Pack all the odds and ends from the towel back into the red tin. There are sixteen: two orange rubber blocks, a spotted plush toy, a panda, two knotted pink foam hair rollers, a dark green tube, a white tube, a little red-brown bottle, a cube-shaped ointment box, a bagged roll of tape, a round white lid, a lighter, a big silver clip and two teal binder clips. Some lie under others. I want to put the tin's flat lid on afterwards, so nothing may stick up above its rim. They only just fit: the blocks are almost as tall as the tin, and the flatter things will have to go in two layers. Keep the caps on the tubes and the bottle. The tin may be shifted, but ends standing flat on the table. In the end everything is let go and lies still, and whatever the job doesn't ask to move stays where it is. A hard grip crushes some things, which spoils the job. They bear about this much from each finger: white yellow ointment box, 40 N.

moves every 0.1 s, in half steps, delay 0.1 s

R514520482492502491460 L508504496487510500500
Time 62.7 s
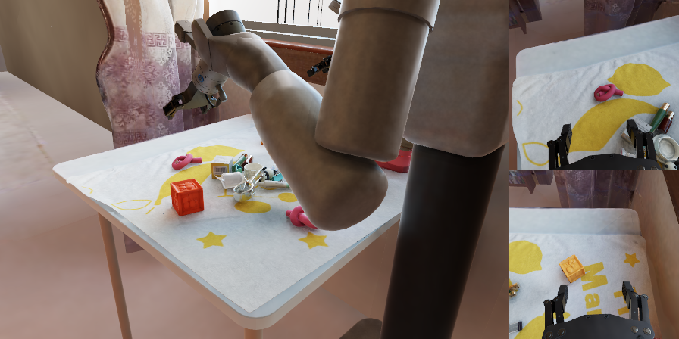C525 R543547519436555553564500577072e647541442 L462557444458560568584498554073e522543333

R530540461483502482460 L514510490477520501500
R520526471487500489470 L506502496485514501500
R523524476489502488490 L506504496487512502500
R533540463483504482500 L512508496483516501500e413450471
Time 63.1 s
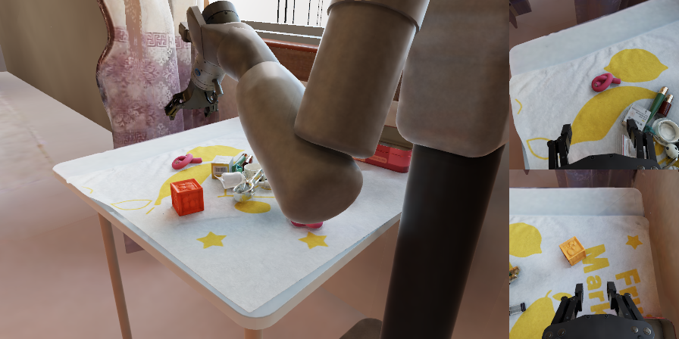C525 R547552513441565548565502576031e647541442 L465558443465568565589503545073e515540333

R535542463486502479500e546468551 L503506490482516503500
R533540463486500479500e532472542 L501506490482516503500
R535542459484502478500 L509508492481520500500
R528534465487502481500 L502506492484518503500
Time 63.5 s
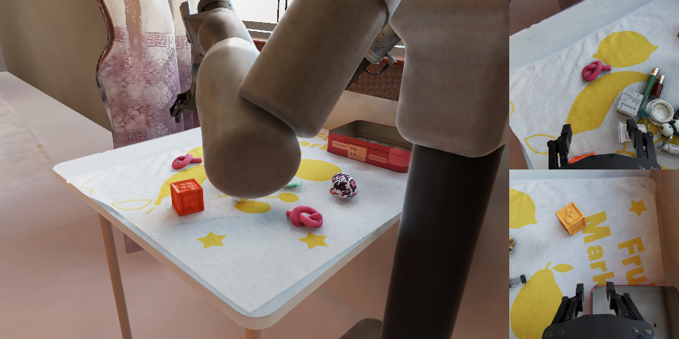C525 R554561505453578540567502574030e655536450 L468560441473575560594507533073e500530329

R527536463485502482500e506490519 L503506490485518501500
R532542460483502480500e510484527 L511508491482520498500e437432498
R531538468487502481500 L503504490485516501500e445438501
R528536467487502481500 L500504494487516502500
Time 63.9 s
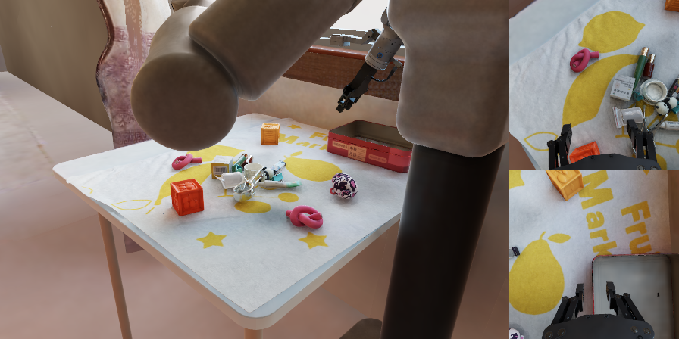C525 R560569496465588531569502573030e657532455 L470561440482582554598510519073e488519328

R531534470487502481500e533402618 L506506494488518498500
R533530481492500480500 L502504494490516499500
R522522484494500485500 L500504494491512501500e473456504
R511510493498500493500 L505506491488518498500e467446510
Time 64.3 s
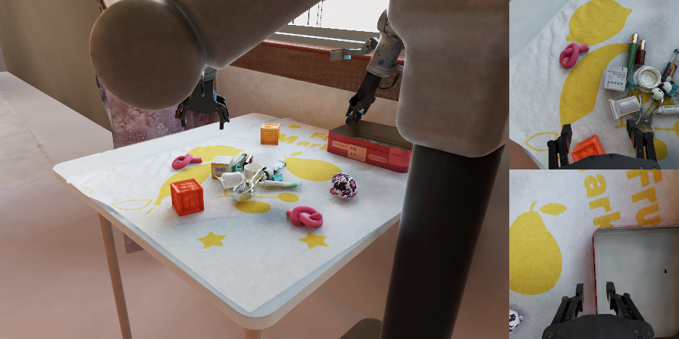C525 R565576489476594523570501571030e661518472 L472563438489586549599509506073e481510329

R504502501 L510508489482528496500
Re500470525 L506506489484528497500
Re500464532 L505506491489522496500
R502498507 L502504492490518497500
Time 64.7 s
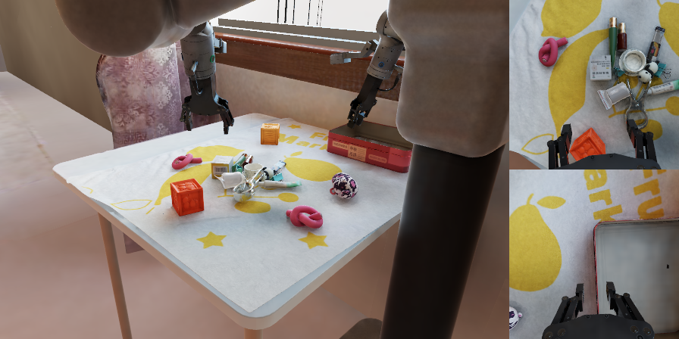C525 R566577489478595522570500571030e661514476 L475564436501591541599505487073e475501332

L504504493490518497500e482460515
L504504495490520497500e482460517
Re498474520 L501506492492520498500
Re498470525 L501504496496512499500
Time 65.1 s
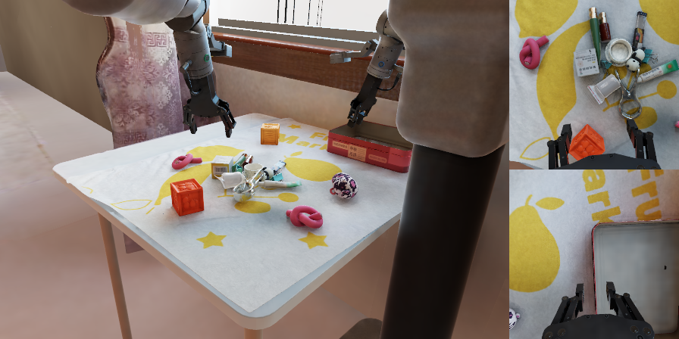C525 R566577489478595522570500571030e661511478 L477566435509594534596501472073e472494335

R503498505
hold
hold
hold
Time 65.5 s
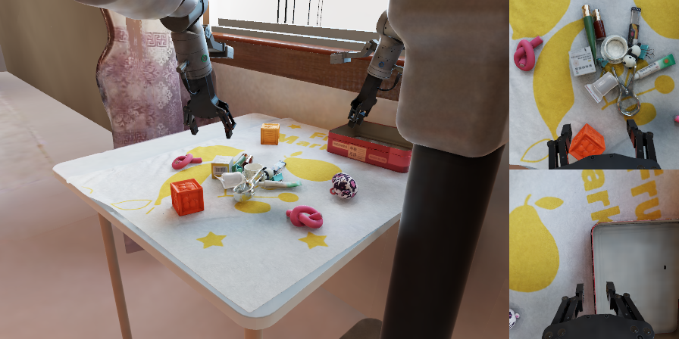C525 R567577489478595522570499571030e661508481 L477566434511594533595500469073e472493335

R489520507500500500491
R484536511500500500491
R486540512498500499495
R491528508e487500506
R494522506e491496510
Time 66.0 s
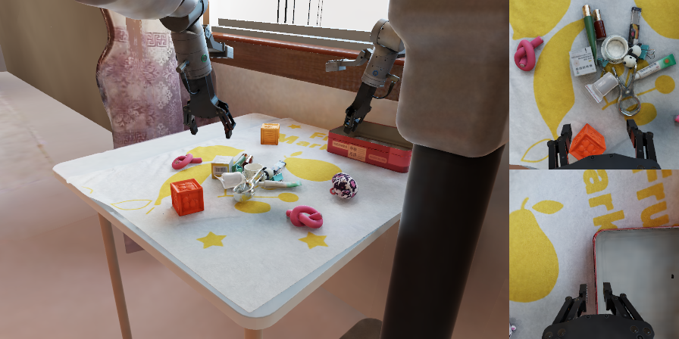C525 R564583491478595522570500572022e658511481 L477566434511594533595500469073e472493336

R495520509
R496520507
R496516505
R496516505
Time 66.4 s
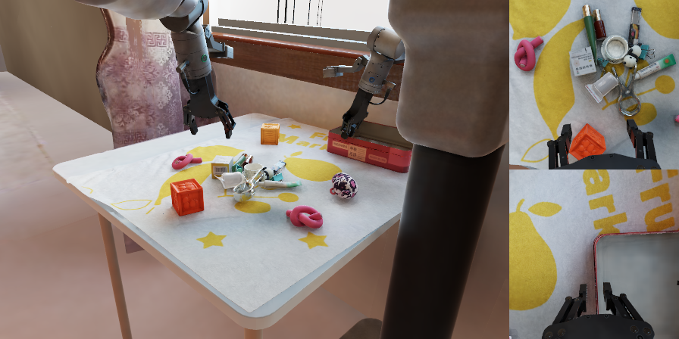C525 R563587492478595522570500571022e657511482 L477566434511594533595500469073e472493336

R497516503
R497516503e494496506
R497512501e495492509
R500504506500498500478
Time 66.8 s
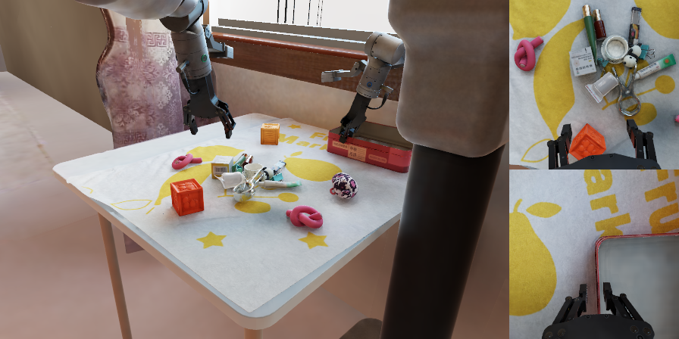C525 R562590492478595521570500572022e656512482 L477566434511594533595500469073e472493336

R501502504500500500478
R503502505503500499489
hold
hold
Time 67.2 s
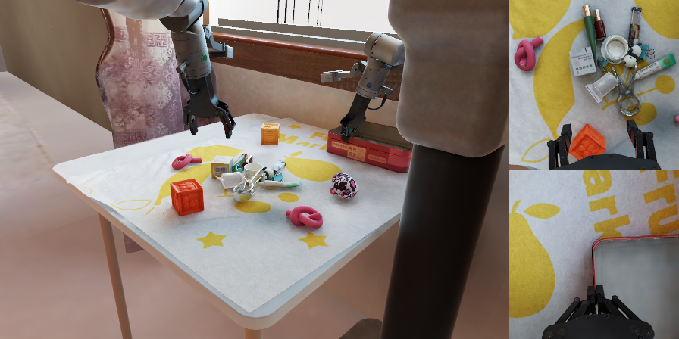C525 R562590493477595522570500572002e655511482 L477566434511594533595500469073e472492335

hold
R500496500 L487490483504512493500
R498492499 L473480466511524487500
R482492496 L453476451514524488500
R466494493499502502498 L455476450515526486500
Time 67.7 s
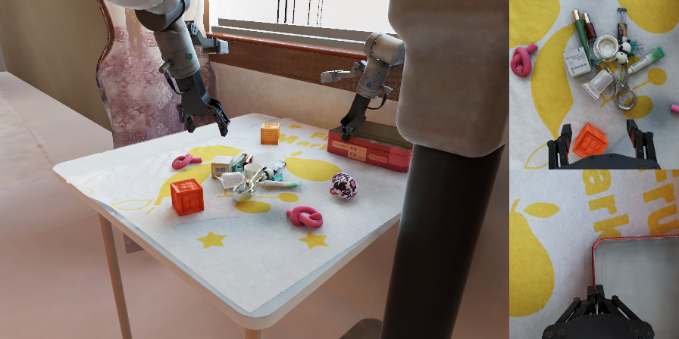C525 R562590493478595522570499572003e654512483 L475563431521591536590496457073e473489330

R445496488499504502498 L455476450517524487500
R432498488 L455478452519522487500
R451496490499502502498e451510514 L471488467511512493500
R452496493500504500498e451504515 L472490470511512493500
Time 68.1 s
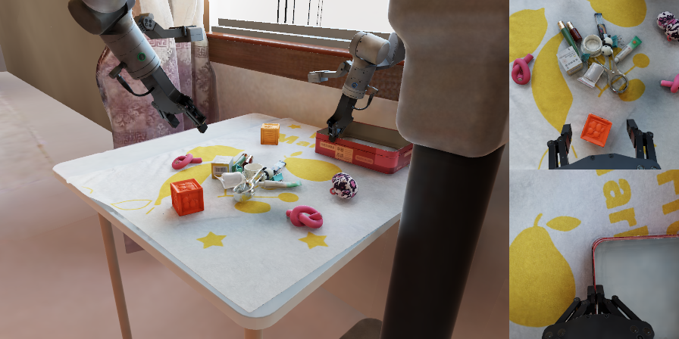C525 R552590490478595522571500571003e645518483 L467558422537583542580495440073e475485323

R439496495 L474480464516520489500
R444494490499502502498 L470488469511510493500
R453496491499504502498 L475488473513510494500
R452498493e449494513 L480486472515514492500
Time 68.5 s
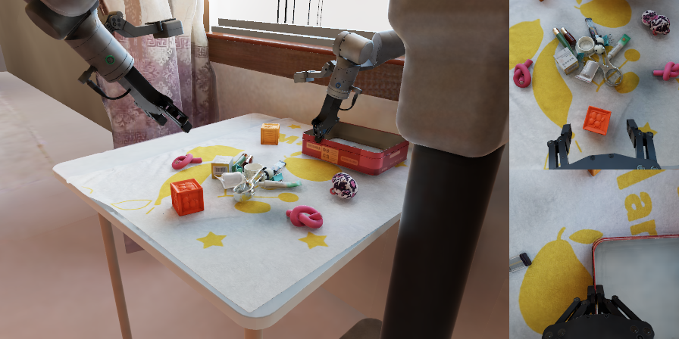C525 R541590488479595523573499568002e634519484 L463555415548575545571497429073e476484321

R451496488e448486517 L471488472513510494500
R466494500502502501498 L483492482508506494500
R473496498 L492498493
R476498496
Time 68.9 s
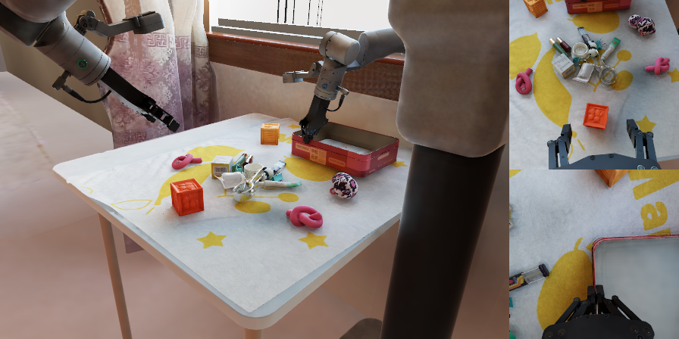C525 R534589486479595523574500568003e626519486 L459553411553571547567499426073e476485321

R476498496e471478518
R482498498e474470523
R484494505504502501498
R484496503 Le497488501
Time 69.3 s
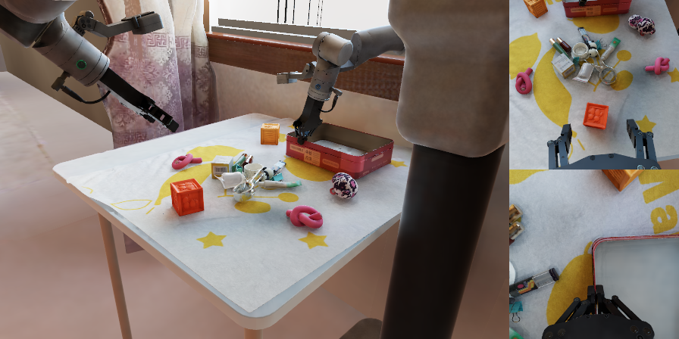C525 R530590485479595523574500567002e622516488 L459553411553571547567499426073e476484322

R484496497e479482512 Le497486503
R485496499e478474516
R488494504502500501518
R492496504500500500518
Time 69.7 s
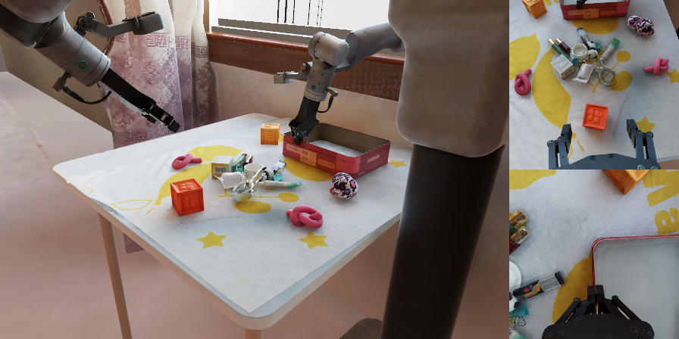C525 R528589485479595524575500566004e618513489 L460553411553571546566499425073e475483322

R497498501498500499513
Re495486509
Re496488507
hold
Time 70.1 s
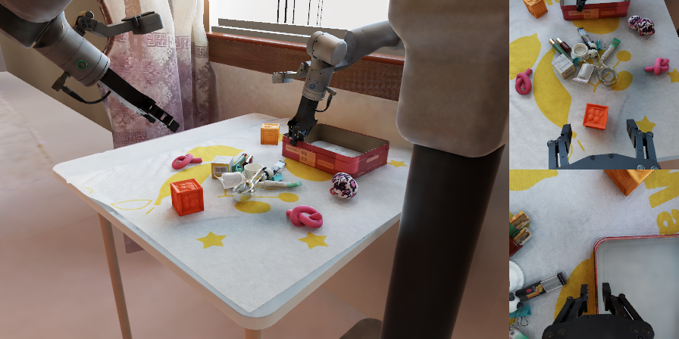C525 R527589485480595523575500567019e617512490 L459553411553571547567499426073e475483322

hold
hold
R500478500
R500456500
R475452481500488500535
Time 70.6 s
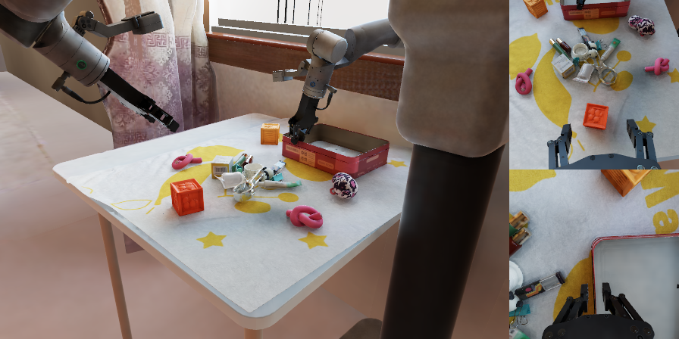C525 R528587485480595523575499566019e616511491 L459553411553571547567499426073e475483322

R456462462499476497535e451464514
R461476466497480497522e451462514
R460486474499482496505
R452496459499478496500
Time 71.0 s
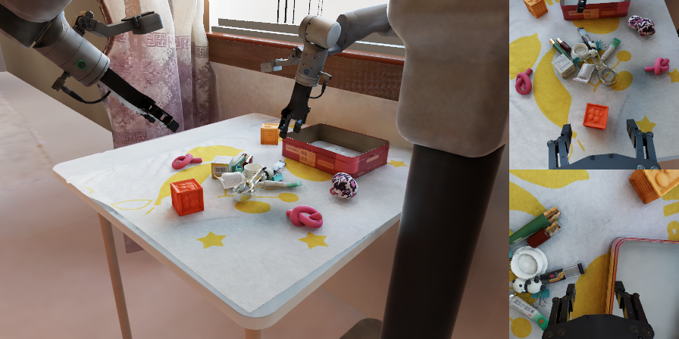C525 R521580479480596519566499575053e609505493 L459553411553571547567499426073e475483322

R454498455499478497500
R456502456497478497500e446480491
R453506457497478497500e442476490
R455502464499480497500
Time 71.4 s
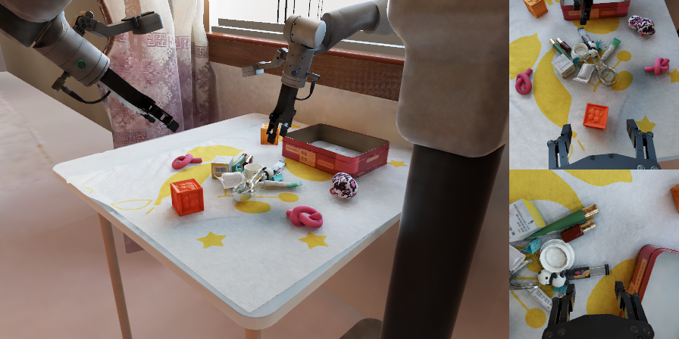C525 R512581470480597514553499585053e599504491 L459553411553571547567499426073e475483322

R475502479499490497500
R481506481498492499500
R479512480498488499500
R480512479498488499500
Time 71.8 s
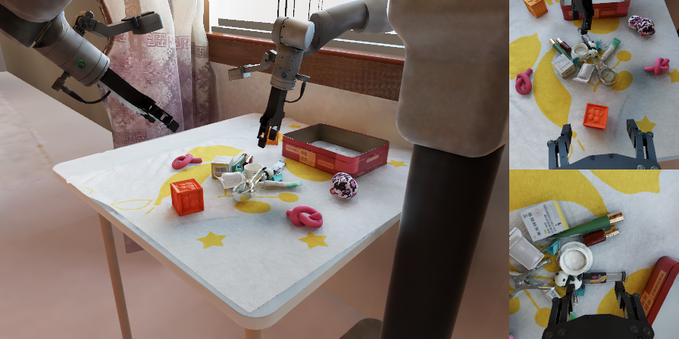C525 R506582465480597511544499590053e592502488 L459553411553571547567499426073e475483322

R484510484501492498500e477490493
R487506487501494498500e481488494
R488504492500494500500
R490506491
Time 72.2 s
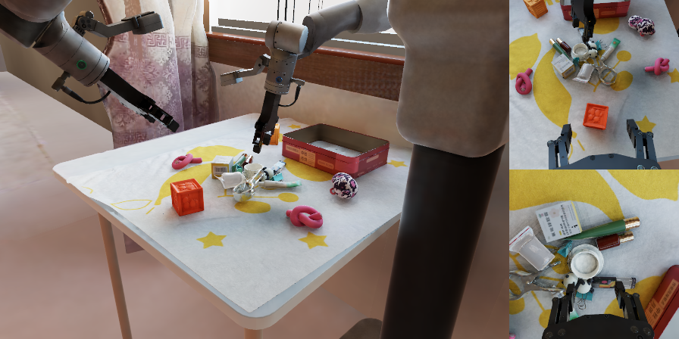C525 R503584462480598509539499592053e588501486 L459553411553571547567499426073e475483322

R490506491498496499500
R490506486498494499500
R494506492
R497504495
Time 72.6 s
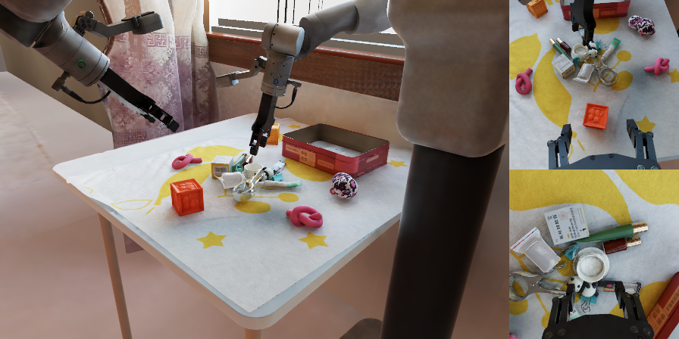C525 R501585460480598508536500593053e587501485 L459553411553571547567499426073e475483322

hold
R501502496
R501502496
R501502496
R501502496
R501502496
R501502496
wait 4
R498514499500484500500
R495528503501468498500
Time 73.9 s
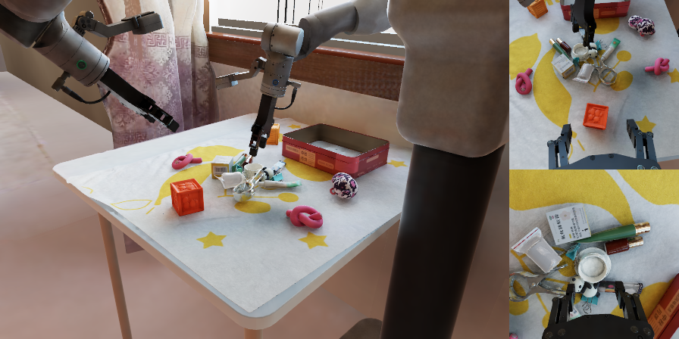C525 R500585460479598507533500594053e586501485 L459553411553571547567499426073e475483322

R496534507501466498500
R493530508500470500500
R498518508501482498500
R498514508
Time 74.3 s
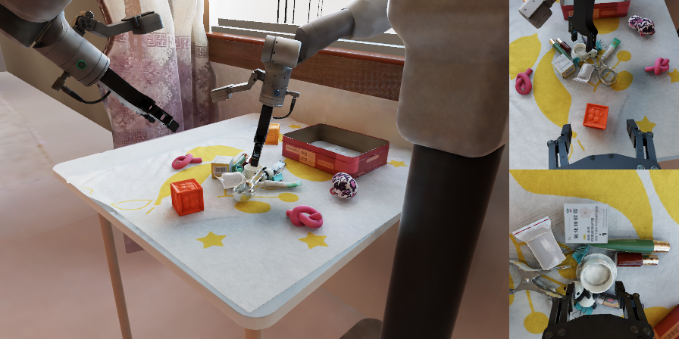C525 R500592460479598502511501599053e585502484 L459553411553571547567499426073e475483322

R492514506
R494516504500500500500
R497516501e492490499
R499514504502498501500e490488499
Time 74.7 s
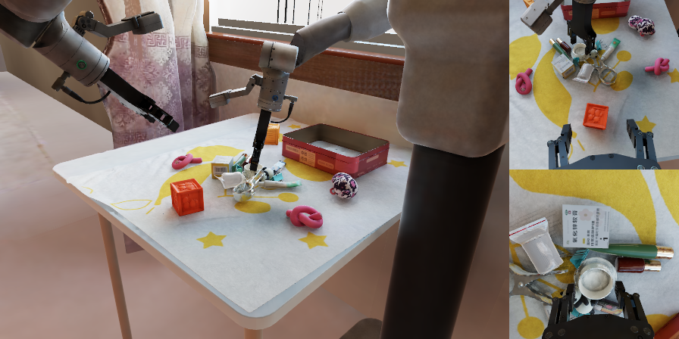C525 R499595460479598501509501600054e584502483 L459553411553571547567499426073e475483322

R498512508
R496508507
R496504505500500500492
R499504504500500500492
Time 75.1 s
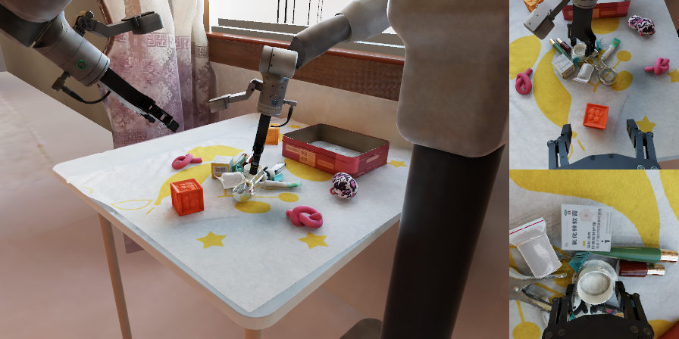C525 R498597460479598502507500600052e582501482 L459553411553571547567499426073e475483322

R499502504500502500484
R499502502500502500484
R499502502500502500484
R499502502500500500492
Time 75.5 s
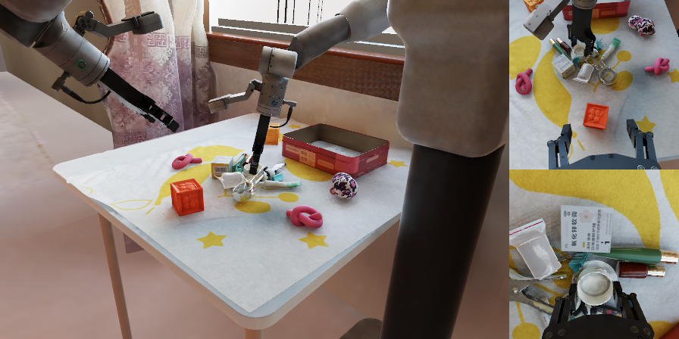C525 R498597460479598502507500600046e582501482 L459553411553571547567499426073e475483322

R499476502500500500492
R501450503500498500492
R511418512499486502490
R527404521499474502490
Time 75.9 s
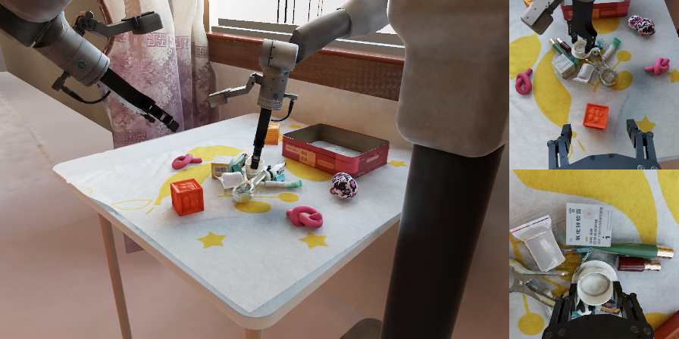C525 R500591460480598500504500600046e584498485 L459553411553571547567499426073e475483322

R541432535501476503490
R553466538501480503490e548442541
R564486536500482500490e549442537
R540488532504488499490
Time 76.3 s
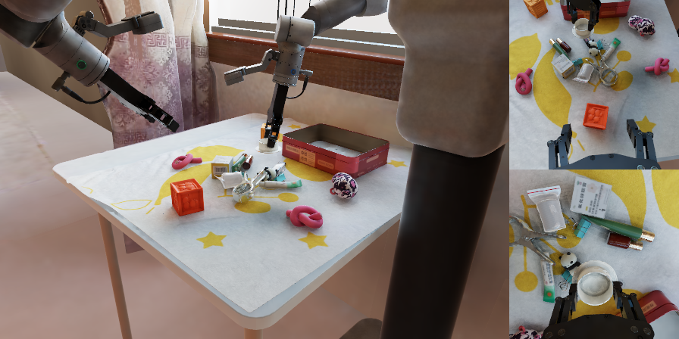C525 R509581464479598496487502599046e593488493 L459553411553571547567499426073e475483322

R539492528502488501490
R554496528499482502490
R567498539500484500490e551452523
R542496526500490500490e525454513
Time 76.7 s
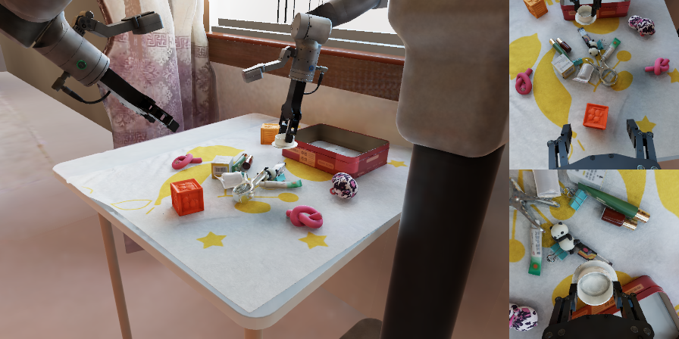C525 R520580470480598494476501597046e601482498 L459553411553571547567499426073e475483322

R540494532502488501490
R553494532501484503490
R565496538502484501490
R541496524500488500490
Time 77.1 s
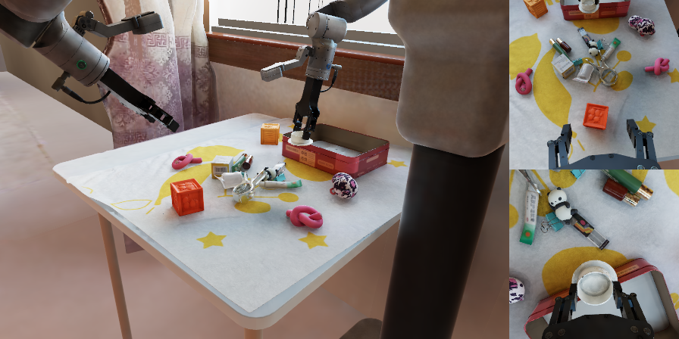C525 R530580475480598492465501594046e609474500 L459553411553571547567499426073e475483322

R540496526500488500490
R553496532501484503490
R565496538501484503490
R542496524499490502490
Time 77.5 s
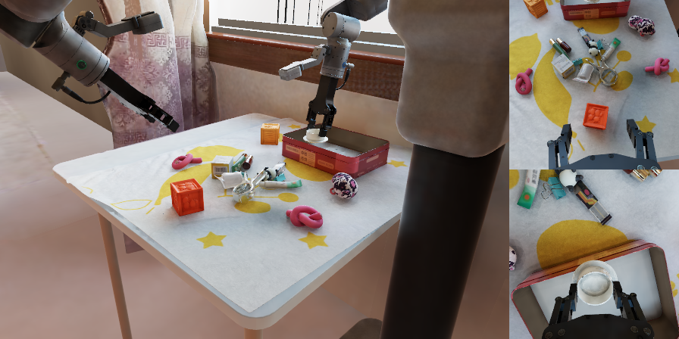C525 R541580481481598489454501589046e618470501 L459553411553571547567499426073e475483322

R541496524499490502490
R553496530499484502490
R560496534499484502490e566500497
R540496526501490503490e554512497
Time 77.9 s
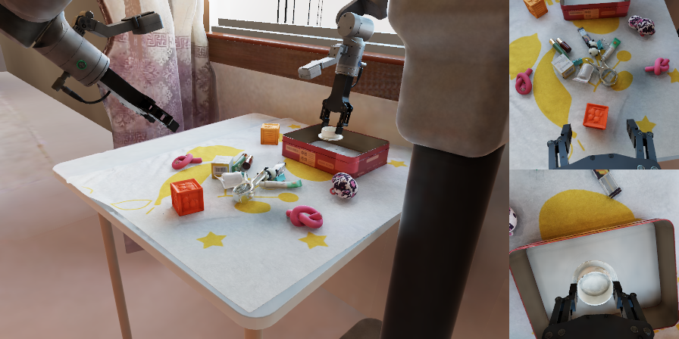C525 R552580486481597487445501583046e627466501 L459553411553571547567499426073e475483322

R530498516499492502490
R531498514497490501490
R529498520499494502490
R523496520501496503490e538514493
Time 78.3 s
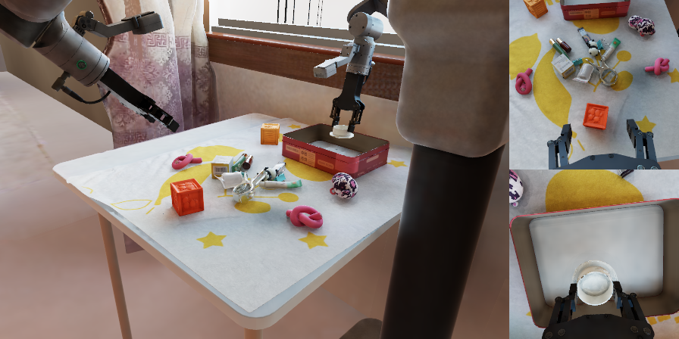C525 R559580489482597485438501579046e635467500 L459553411553571547567499426073e475483322

R518496514501494503490e535520495
R513498506
R511498506497498501490
R510498508500496500490
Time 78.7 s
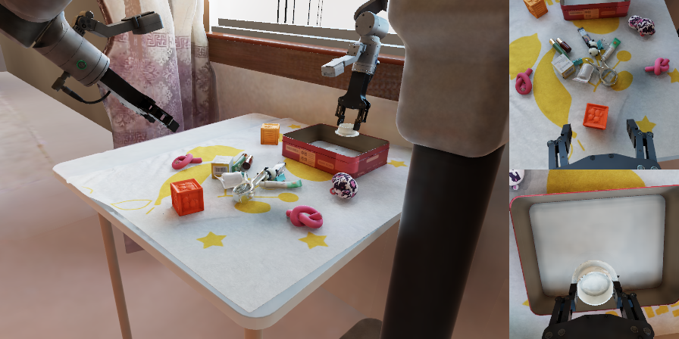C525 R563580491481597484436500576047e641469499 L459553411553571547567499426073e475483322

R511498512
R511498510499496502490e521512494
R506498506e518514495
R501500504
